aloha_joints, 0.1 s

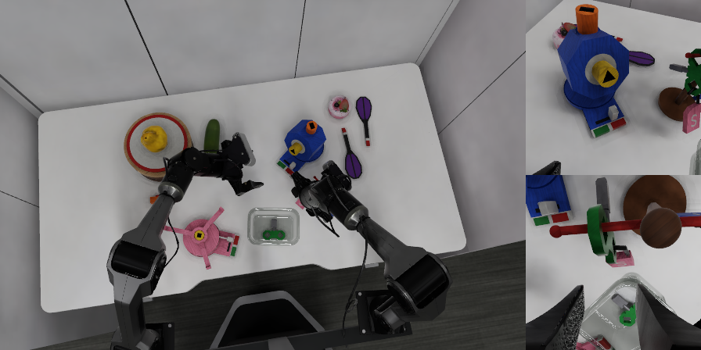R joints 31 96 -64 -1 50 88, 301 -139 130, 18 11 -98, -84 -51 -21, 37. L joints -25 120 -92 -50 51 83, 397 -15 138, 7 -70 -71, -98 -16 6, 89. Camera 65 2 1257, 27 -3 -96, -13 -99 0
[-0.432, 2.089, -1.612, -0.878, 0.889, 1.456, 0.89, 0.545, 1.681, -1.116, -0.010, 0.875, 1.538, 0.37]

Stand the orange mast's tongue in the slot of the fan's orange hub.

[-0.432, 2.089, -1.612, -0.878, 0.889, 1.456, 0.90, 0.546, 1.665, -1.130, -0.007, 0.904, 1.532, 0.37]
